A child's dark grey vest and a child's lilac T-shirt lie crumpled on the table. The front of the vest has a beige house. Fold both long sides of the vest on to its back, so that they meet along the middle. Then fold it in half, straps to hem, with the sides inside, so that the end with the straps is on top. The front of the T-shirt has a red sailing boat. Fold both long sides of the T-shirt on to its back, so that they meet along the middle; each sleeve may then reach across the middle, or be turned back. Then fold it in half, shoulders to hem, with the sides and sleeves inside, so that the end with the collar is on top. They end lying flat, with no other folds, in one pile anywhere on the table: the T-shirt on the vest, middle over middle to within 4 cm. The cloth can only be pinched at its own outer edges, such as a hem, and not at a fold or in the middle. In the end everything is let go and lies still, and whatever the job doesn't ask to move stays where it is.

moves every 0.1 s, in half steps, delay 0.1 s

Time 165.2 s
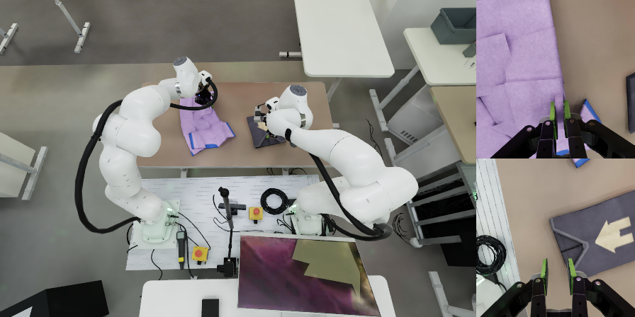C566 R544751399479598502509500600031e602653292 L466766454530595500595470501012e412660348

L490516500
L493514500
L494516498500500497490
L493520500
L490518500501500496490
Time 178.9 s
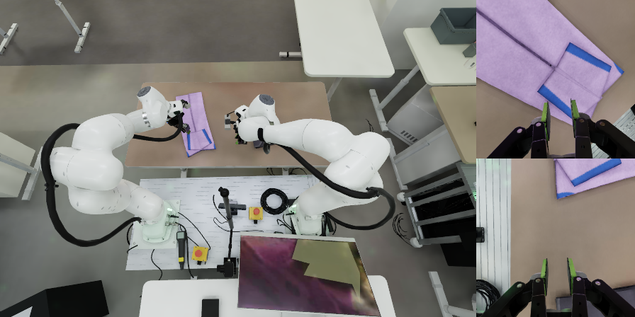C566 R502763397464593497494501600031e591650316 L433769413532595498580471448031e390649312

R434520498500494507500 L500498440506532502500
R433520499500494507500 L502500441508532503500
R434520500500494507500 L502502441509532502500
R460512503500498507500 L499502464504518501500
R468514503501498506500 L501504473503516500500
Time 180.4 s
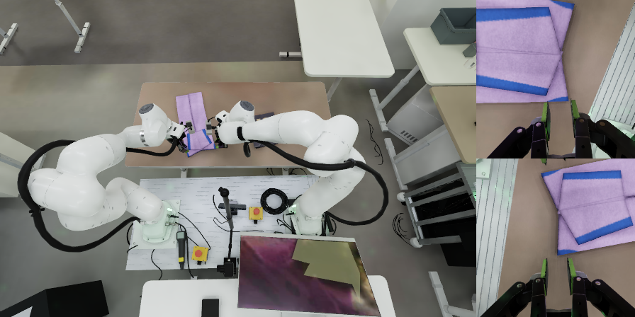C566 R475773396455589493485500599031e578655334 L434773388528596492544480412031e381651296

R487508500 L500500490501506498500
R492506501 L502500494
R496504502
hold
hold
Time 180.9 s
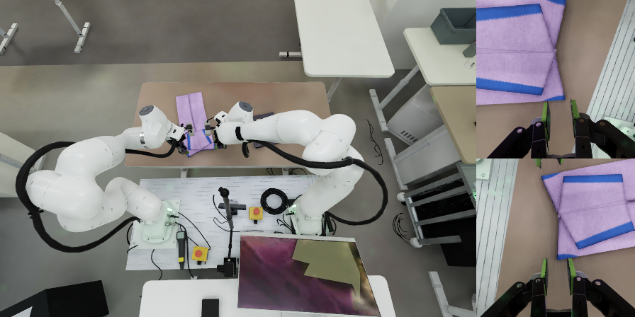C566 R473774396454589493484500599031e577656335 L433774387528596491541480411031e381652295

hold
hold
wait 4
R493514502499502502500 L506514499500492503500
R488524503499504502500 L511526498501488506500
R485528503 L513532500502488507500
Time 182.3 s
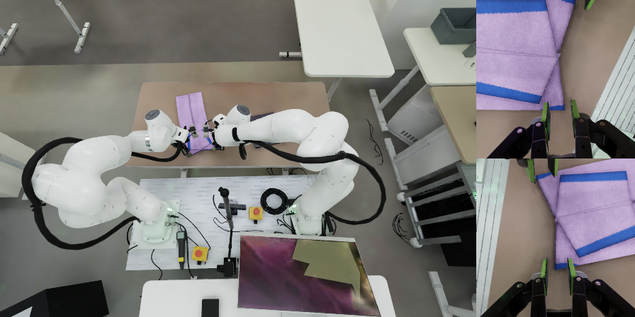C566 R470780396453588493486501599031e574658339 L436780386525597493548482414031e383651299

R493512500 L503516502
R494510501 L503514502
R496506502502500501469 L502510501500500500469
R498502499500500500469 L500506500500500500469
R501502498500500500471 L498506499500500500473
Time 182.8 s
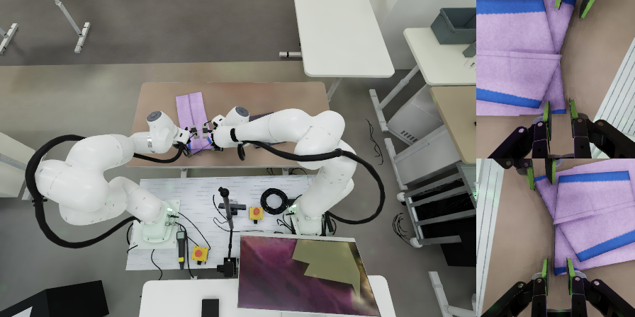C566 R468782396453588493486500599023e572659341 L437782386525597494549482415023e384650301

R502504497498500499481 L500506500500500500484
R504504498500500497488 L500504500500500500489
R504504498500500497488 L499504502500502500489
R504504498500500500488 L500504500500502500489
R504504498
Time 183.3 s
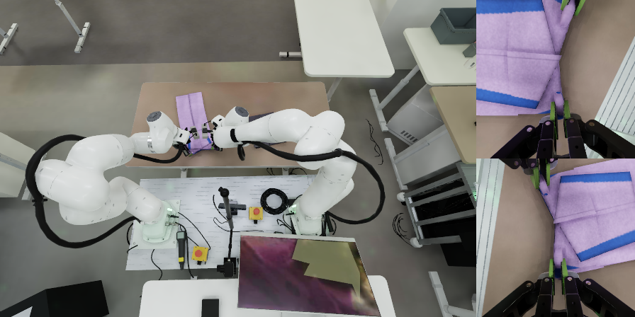C566 R468782396453588494486500599012e572659341 L437782386525596493548482414012e385650302

R503504500
R501502498
hold
R498456509500494500490 L496456509507508500490
R494410521499486502490 L493408520517516501490
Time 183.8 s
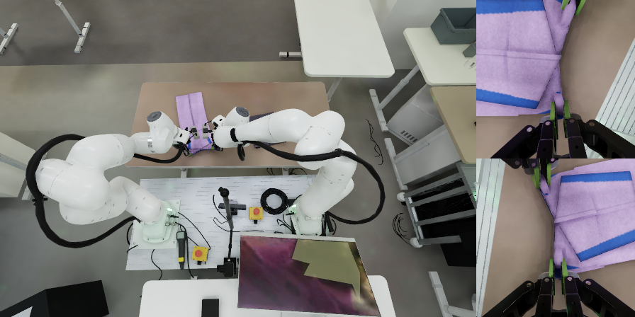C566 R469781396453588493485500599012e573658340 L437782387525597494546483413012e383651298

R490370530498482503490 L491370526522520501490
R488374526498482503490 L491376521519520502490
R489390524502486504490 L490390523518516503490
R492388527504488505490 L491386526519514502490
R493380525509492504490 L487382520518508503490
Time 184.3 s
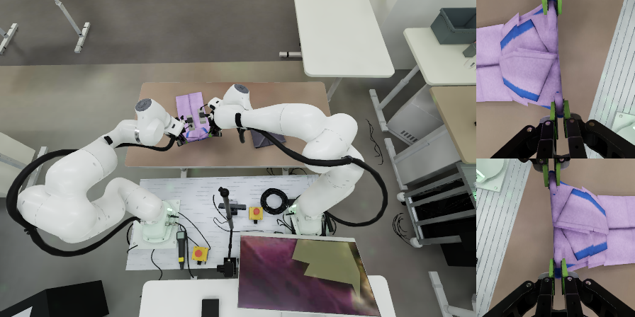C566 R467751404451586487471498596012e579655335 L435751394525597509531501405012e376657282

R492382524512498504490 L490384520514502505490
R490386523515502504490 L489386522514498508490
R491386521515500504490 L491382521515500507490
R493382522515500504490 L490382520516500505490
R493382522515500504490 L490384520514500505490
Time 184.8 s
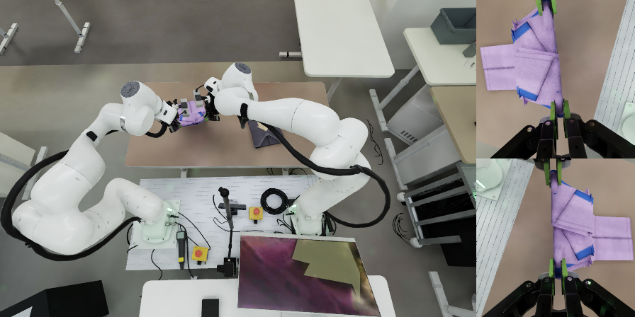C566 R465725409449586496470486594012e583653329 L433725399521596520529514405012e374660275

R498384526515500504490 L495386526514498505490
R503386530516500505490 L501386531515498507490
R511388538515502507490 L508390539516500505490
R514390541516502505490 L514392541515500507490
R517392543516502505490 L516392545515500507490
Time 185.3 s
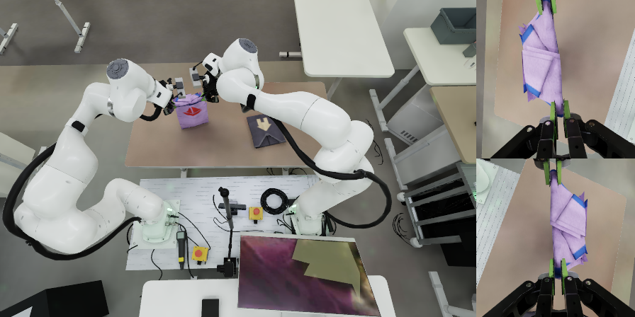C566 R466697418445583508471472592012e585652327 L434697408517593534528528408012e377659277

R519392542516502505490 L519390545517500508490
R530396543518502506490 L527394543518500506490
R540398543518500506490 L536400542518500506490
R550426533514502505490 L547426534512502504490
R556448522508502503490 L552448527508502503490
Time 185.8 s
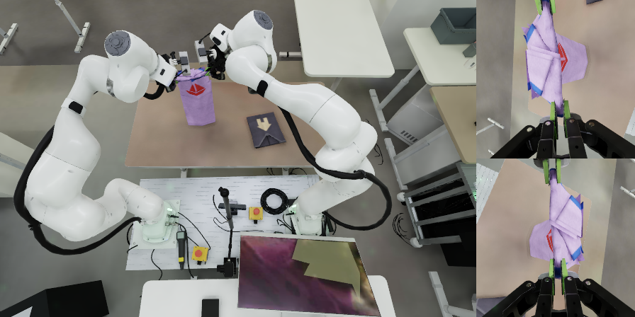C566 R474672430442578522474457587012e587652327 L442672420513587547525543413012e383654286

R536472509 L535472514
R540474507506502502490 L540474510506500502490
R550476510508502503490 L547474511507500500490
R570472513508502503490 L566470515509500502490
R567472511506502505490 L564474518506502502490
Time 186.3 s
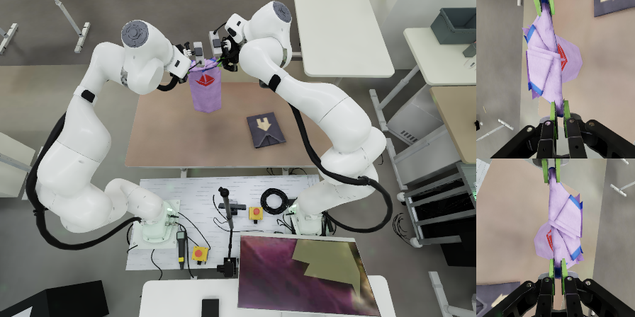C566 R487666434441576527476452585012e591651322 L455666425513585551523548415012e389651294

R562474512506502502490 L559472518506502502490
R563476513508502503490 L559474518507500500490
R566478512506502502490 L563478516507500500490
R566484512 L565482517506502502490
R563488513502502501490 L562484517
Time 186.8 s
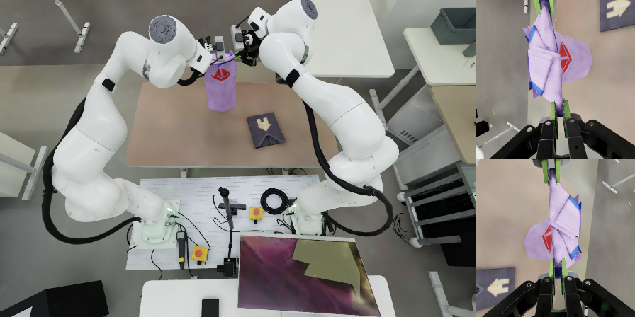C566 R505662439441574532479448583012e596650316 L472662430513582555520552417012e395650303

R565488514 L562486517
R566490512 L562488517
R564492511500502503490 L562488517502502501490
R563494513 L562490517
R564492511 L562490517
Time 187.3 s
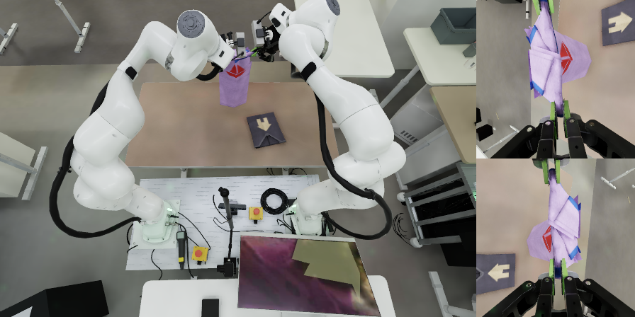C566 R524662444442574533481448583012e599650314 L491662436514582556518553417012e405650317

R566490512502502501490 L562490517503500500490
R566490512 L562488517
R563492513 L562488517
R565492514500502503490 L562488517500500500490
R560492513 L557488518
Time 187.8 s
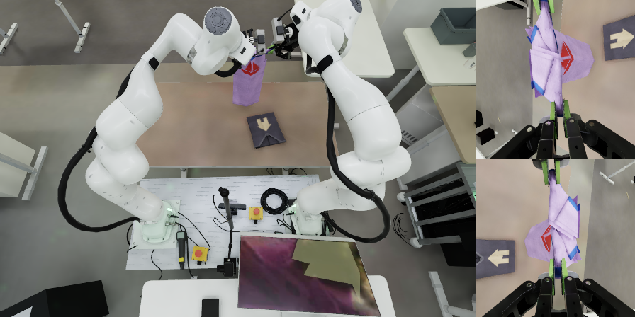C566 R539662448442574534482448583012e601650313 L507663440515582556517554417012e413654329

R547490511 L545488514502500501490
R535490507 L534486508
R519490505 L518484503
R515490504502502501490 L512486504501500498490
R516490505 L512486504
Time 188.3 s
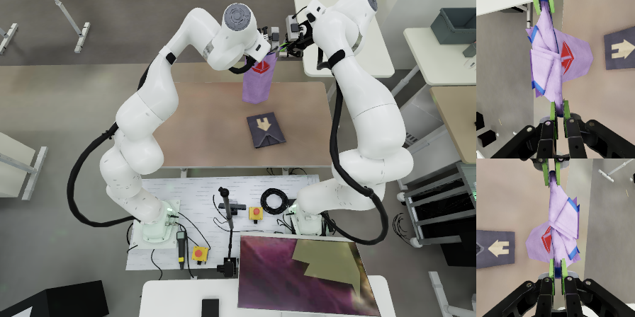C566 R550662450442574534483448583011e602650314 L518663444515582556516554417012e423660339

R522492504 L516488505
R516492502 L513490502
R512490501 L509488502
R512490501 L507486500
R513490502 L508486503
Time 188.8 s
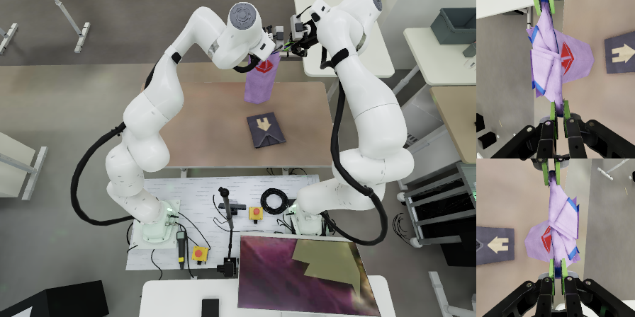C566 R554663451442574535484448584011e603650314 L522663445515582556516554417012e427663342

R513490502 L509488504
R506490502 L503488502
R500490500 L496488499
R498490499 L491486498
R498490499 L492486497
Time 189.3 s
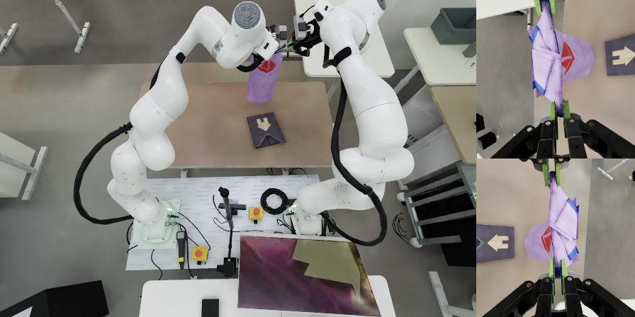C566 R556663452442574535484448584011e603650315 L524663446515582556516554417012e430666345

R498490499 L492488497
R498494499 L492488497
L494492498
L497496500
hold
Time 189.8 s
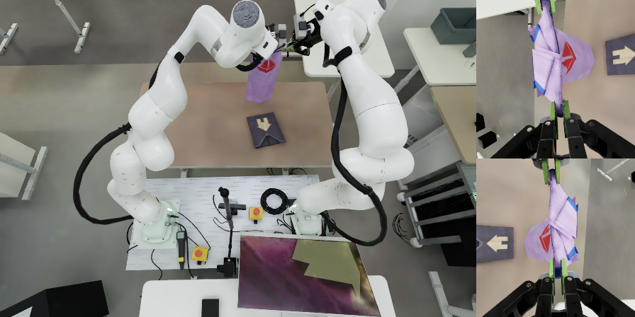C566 R556661452442573535484447583011e603650315 L524662445515581556516554417012e430665344

hold
hold
hold
hold
hold
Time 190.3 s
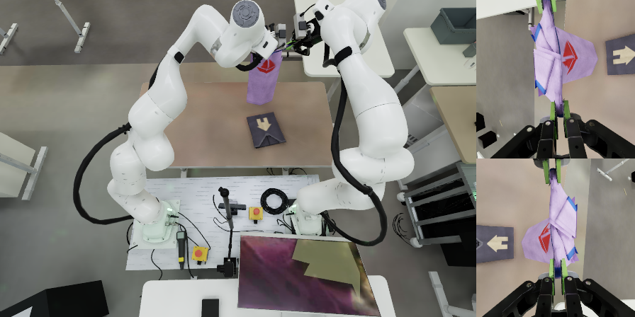C566 R556661452442573535484447583011e603650315 L523661445515581556517554418012e430665344

hold
hold
hold
hold
hold
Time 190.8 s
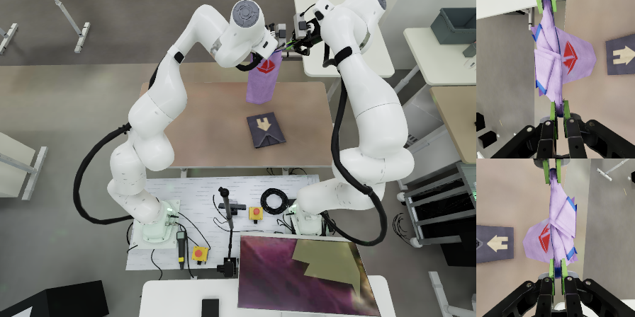C566 R556661452442573535484447583011e603650315 L523661445515581556517554418012e430665344

hold
hold
hold
hold
hold
hold
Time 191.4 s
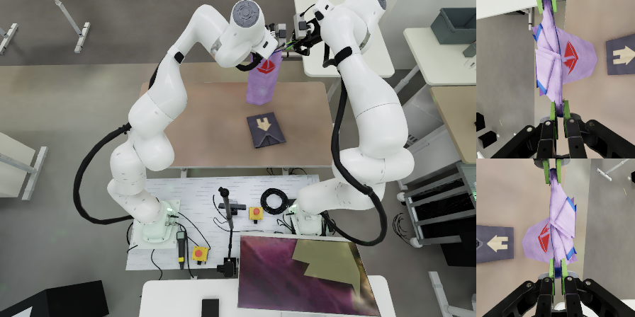C566 R556661452442573535484447583011e603650315 L524661445515581556517554418012e430665344

hold
hold
hold
hold
hold
hold
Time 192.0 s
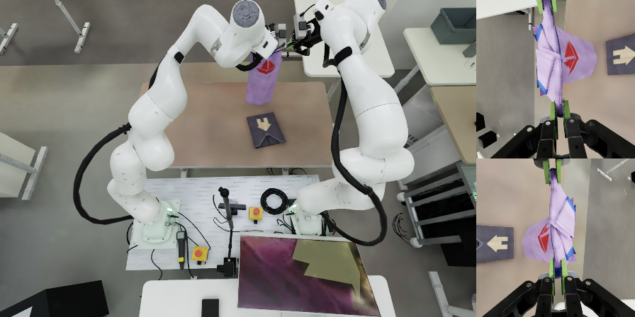C566 R556661452442573535484447583011e603650314 L524661445515581556517554418012e430665344

hold
hold
hold
R505522484501502496490 L502524481
R509544464502504494490 L502546464499500502490
R510554450499504494490 L502554448496498502490
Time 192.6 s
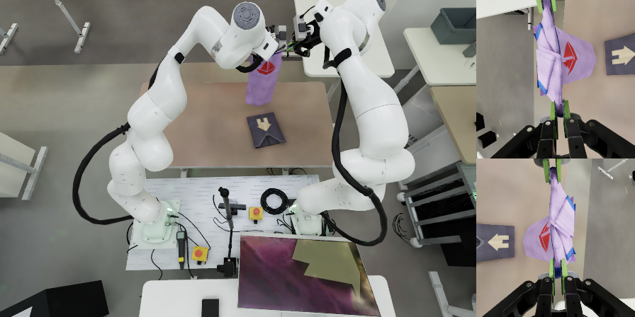C566 R557664450443574536483447583011e603650312 L524664443515581556516554417012e428664343

R512548448496504495490 L500546447493498500490
R513538447489502494490 L507536445487500498490
R513530440484500495490 L508532440484500495490
R514530438481500495490 L508532440481500495490
R515536444482500497490 L506538442482500497490
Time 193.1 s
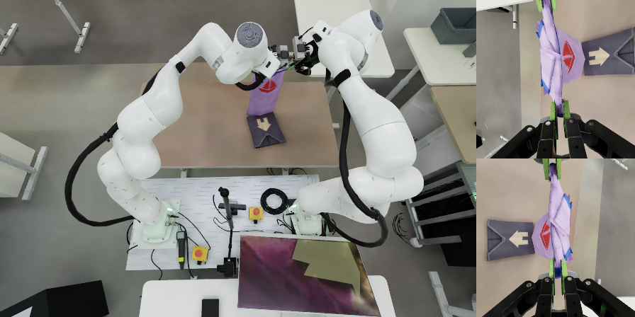C566 R560675435447580530483455588011e606651300 L526675428515587547517545412012e421658335

R512546448484500495490 L506546449482500497490
R512546448485500496490 L508548450482500497490
R512546448485500496490 L506548452484500495490
R510548450484500498490 L506550452485500496490
R511548453482500497490 L506552452485500496490
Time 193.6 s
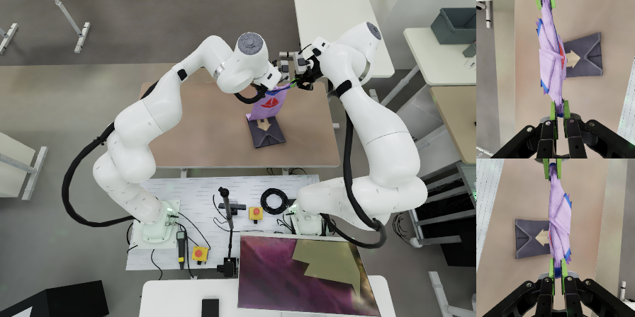C566 R563687422450585518481470593011e608653293 L529686415518593533518530406012e419656331

R511548453485500496490 L505552454485498496490
R511550456485500496490 L505552456485498496490
R510552454487500498490 L504554458485500496490
R510552457487500498490 L506556459485500496490
R510552457487500498490 L505556461486500495490
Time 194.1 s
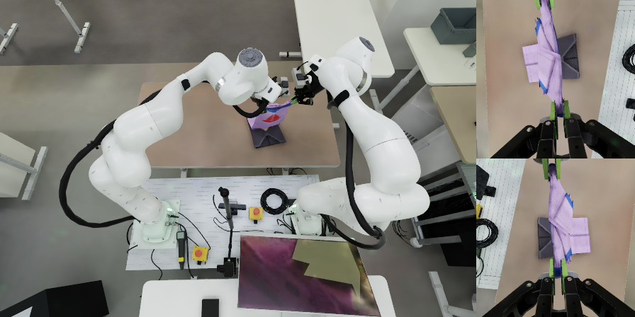C566 R565700410452588505480483597011e609655288 L531700403520596520519517403012e416654327

R510554460487500498490 L505556461486500495490
R509556464487500498490 L503558462488500496490
R506534479492502497490 L499534482494500498490
R505528484494502498490 L501530486494498498490
R505528484 L499530484494498498490
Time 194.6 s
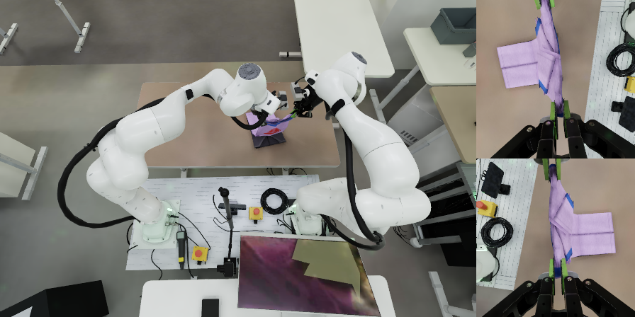C566 R567712402454589497480494598011e609656285 L533713394522597511519507402012e415653325

R506542479494500498490 L500544480494500498490
R503522490 L500524490
R502512494 L496514492497500498490
R502514494497500500490 L496514492
R503520490 L498524493496500499490
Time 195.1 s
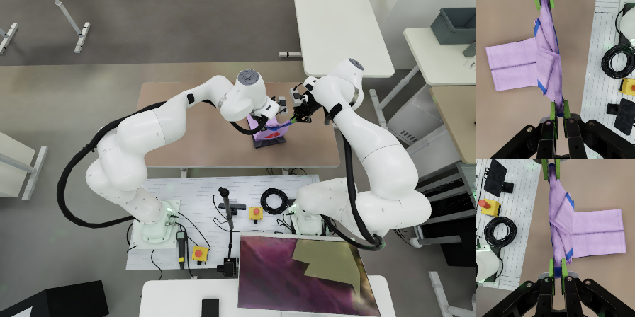C566 R567719398455589494480497598011e610657283 L534719391523597508519503402012e415653324

R502516494 L499518494
R504512495498500499490 L499514494
R502512494 L499514494498498499490
R502512494 L499514494496498499490
R501512496497500500490 L498512496
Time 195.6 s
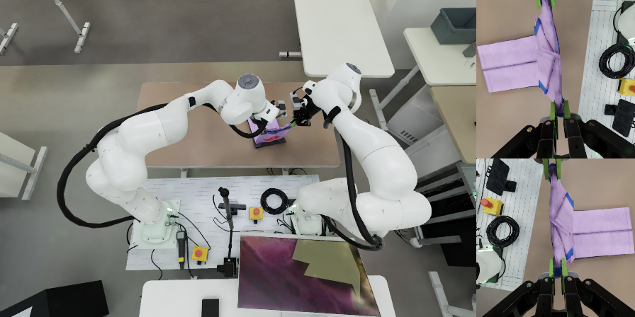C566 R568724396456589492480499598011e610657283 L534724389523597505520501402012e415653324

R502506497 L498508499
L497504500
hold
hold
hold
hold
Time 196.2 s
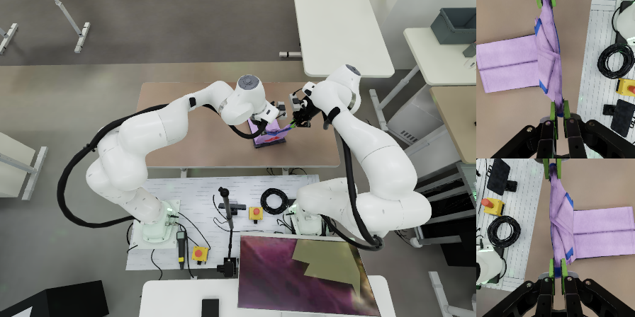C566 R568724396455589491480500598011e610657283 L534724388523597505520500402012e415653325

hold
hold
hold
hold
hold
R497500528496500502490 L497500528498500493490
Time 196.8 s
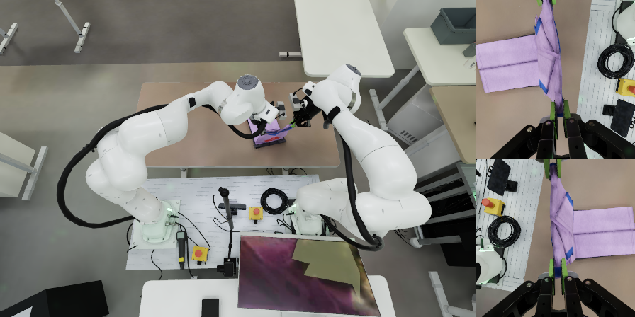C566 R568724396455589491480500598011e609656284 L534725389524597505520500402012e415653325

R492498557494498505490 L493498552497498488490
R490498576490496507490 L487500570497496485490
R490498570490496507490 L491502561495498486490
R490498563488498503490 L494504558490500490490
R489502564484500501490 L490506563483500492490
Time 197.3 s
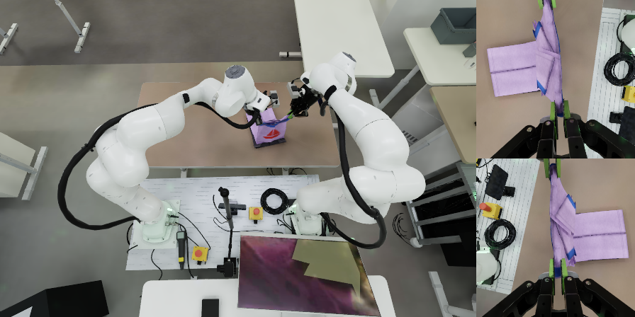C566 R566725410452586484478506597011e607651303 L531724402533594502522494403012e414654328

R485510566481500498490 L490508566481500495490
R486510568481500495490 L490510563481500495490
R487514560481500495490 L491516558481502495490
R487516560481500495490 L491522558481502495490
R488528559481500495490 L491528558481500495490
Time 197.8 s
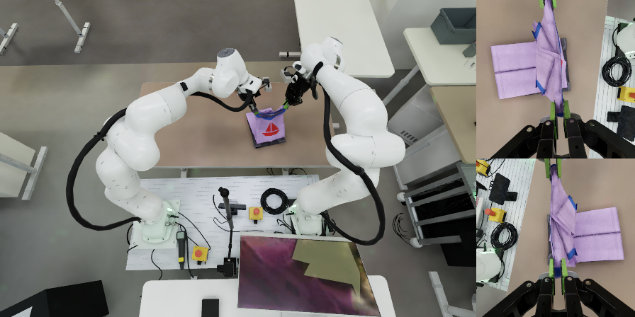C566 R563728426454583470479523595011e600652329 L527728419538591487522478405012e418659342

R488530559482500494490 L492530554481500495490
R487534553482500497490 L491536551482502497490
R490534553482500497490 L492538550482502497490
R492538550484500495490 L494542548482502497490
R491542548485500496490 L493544545482500497490
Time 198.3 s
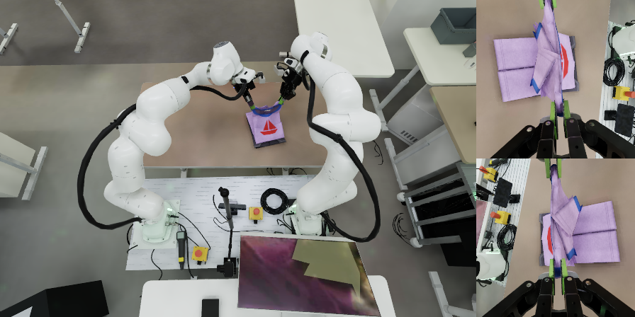C566 R560738440457579456480539590011e594660354 L524738432541587473520462410012e421670357

R489546542485500496490 L493548542485500496490
R493548540487500498490 L495550539487502498490
R492546537488500496490 L496548532488502499490
R493538530491500496490 L497540528490500497490
R495528524492500497490 L497532520491500498490
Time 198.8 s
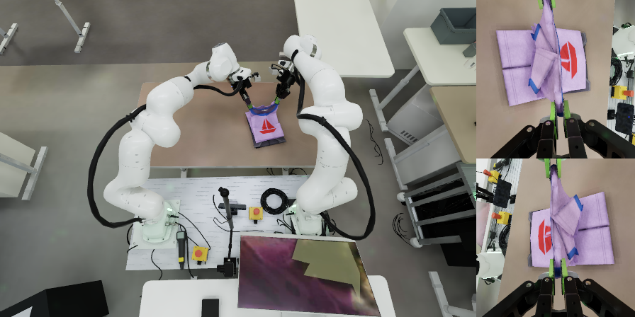C566 R557751450459574447480550584011e590674371 L522751442544582462519450415012e424683370

R496512512 L497516510
R497510510497502498490 L500514510
R497512510 L500514510497500500490
R496518512497500498490 L499520512
R497516510 L497518510496500499490
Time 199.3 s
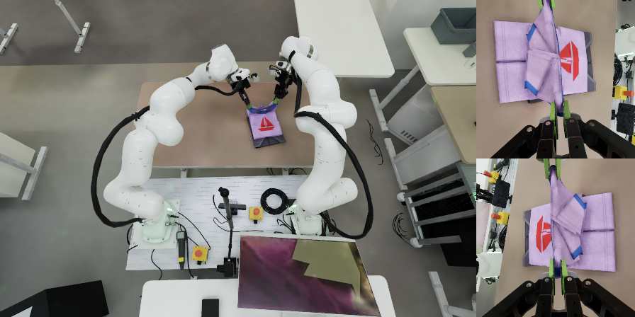C566 R557756453460573444481553583011e590680377 L522756446545580459519447417012e425689374

R497510510496500499490 L500512507
R497508508 L499510504496502499490
R497510508 L500512507
R497510508497500498490 L500512507496500499490
R497504508 L502506504
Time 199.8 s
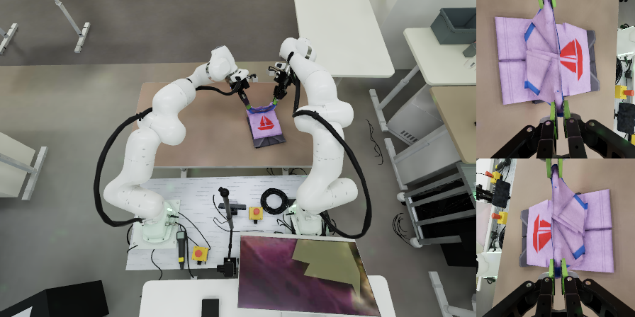C566 R556760455460571442481556581011e590685381 L521760448545578457518444419012e425695377

R499502504
hold
R498496499
hold
hold
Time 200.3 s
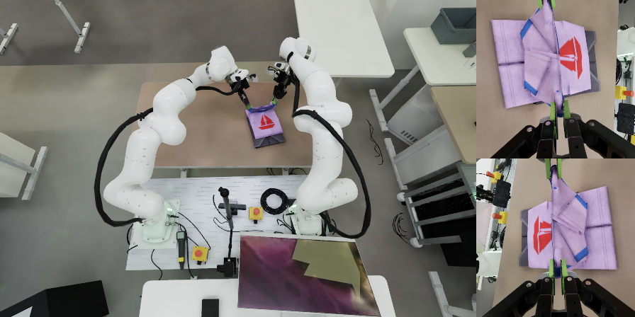C566 R556760456460570441481556580011e590687382 L521760448545578456518444419012e425696377

hold
hold
hold
hold
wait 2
R507462475510500500490 L505460474508502503490
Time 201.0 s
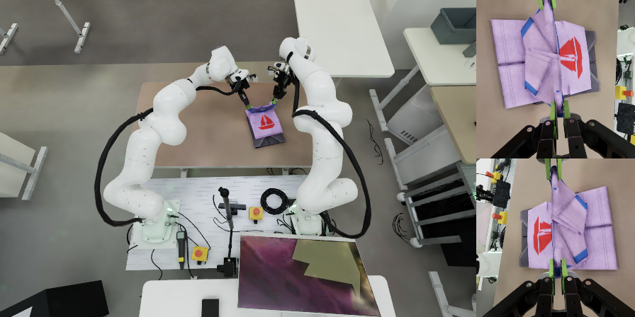C566 R556760455460571441481556580011e590685380 L521760448545578456518444419012e425694376

R512422448518500499490 L512422448517502508490
R514396425523500500490 L514398428522502511490
R514408422522500501490 L511410426520502510490
R516440427522498501490 L510438430520502510490
R518442421526498502490 L514444425524502511490
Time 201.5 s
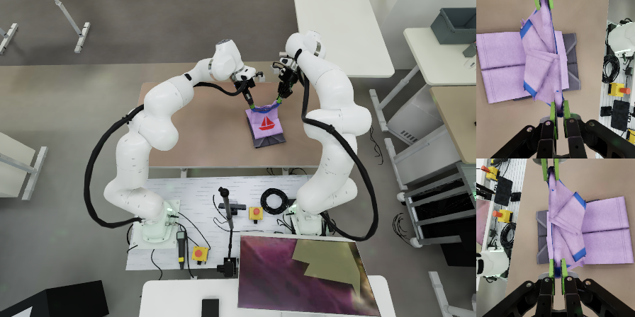C566 R560739440461580455481541589011e593662355 L525738432538587468519459411012e423674361

R514450422524498501490 L514452425523500510490
R514464432519500502490 L510466437517500508490
R514480442516500502490 L506482446514500508490
R514482442517500501490 L511480443517500508490
R514480432519500502490 L512482434518500506490
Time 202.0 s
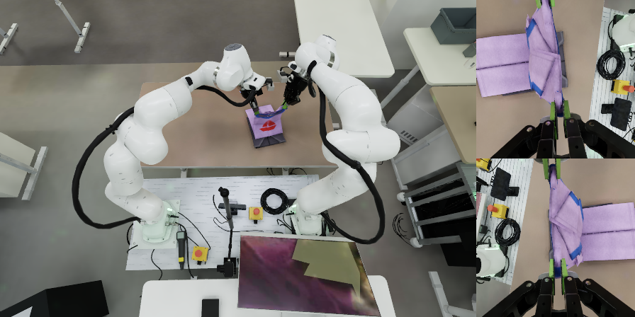C566 R563729424460586469480525595011e600652328 L529729417531593482520475405012e421662346

R512484431518500503490 L508488433518500506490
R515496434518500503490 L507498438518498506490
R517498435518500503490 L511498436518498506490
R516498432515500504490 L510500434515500504490
R516498432513500502490 L508502436513500502490
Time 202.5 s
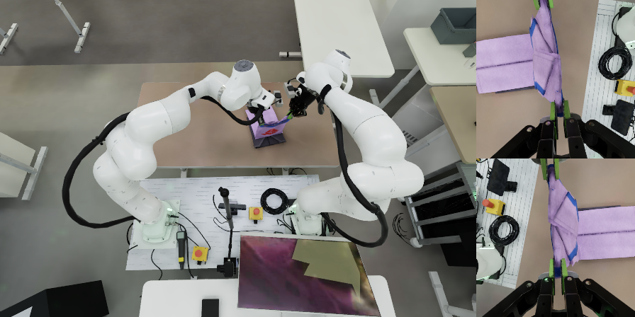C566 R566726407457589482479509597011e607652301 L533726399525597496521491403012e418656332

R515502434509500502490 L510504437509498502490
R514502432 L511504433
R515502434503500500490 L511504436503500500490
R515500434 L509506439504500501490
R514500435504502501490 L508504440
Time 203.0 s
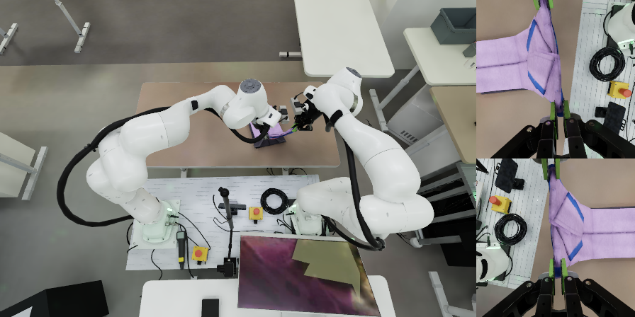C566 R570726389456589488478503598011e612659279 L537726381524597502521496402012e415653324

R514500445 L506502449
R510500457 L505502464503498500490
R504500478 L502504481
R505500484 L501504483
R506498482 L499502484
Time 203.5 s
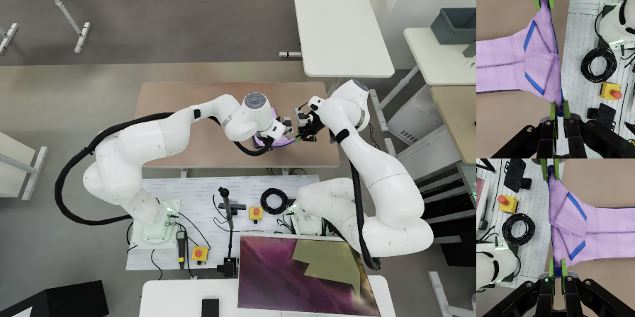C566 R572727378456589489479501598011e614667266 L539727370524597504521498402012e414652319

R508498476502500501490 L500502480
R506498479 L501502483
R505500484 L498504489503500500490
R504498485 L500502487
R505496486 L501502486
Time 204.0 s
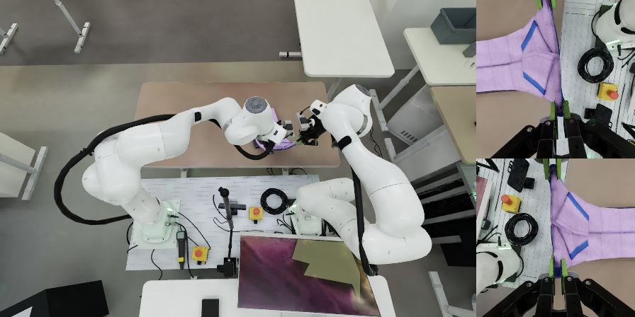C566 R574727374456589490479500598011e614671262 L540727366524597504521499402012e414652318

R505496484 L500502487
R504498491 L498502496
R502498497
L496500502
L496502502
